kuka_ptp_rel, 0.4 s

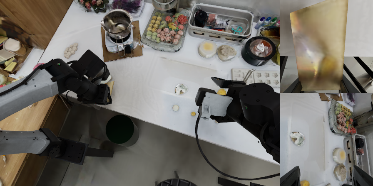R joints 52 75 56 -17 8 -50, 263 -102 209, 60 54 -59, 74 -10 67, 62. L joints -29 82 53 -55 10 -34, 205 252 81, 1 -20 -98, 6 -98 20, 42. Camera 47 -5 742, 30 19 -94, 22 -97 -12

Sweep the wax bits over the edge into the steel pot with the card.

R: PTP_REL {A1 2.24, A2 5.56, A3 1.74, A4 4.23, A5 -2.47, A6 -8.39}
R: GRIP(57.0)
L: PTP_REL {A1 -0.32, A2 3.94, A3 3.32, A4 0.39, A5 7.77, A6 13.85}
L: GRIP(37.3)
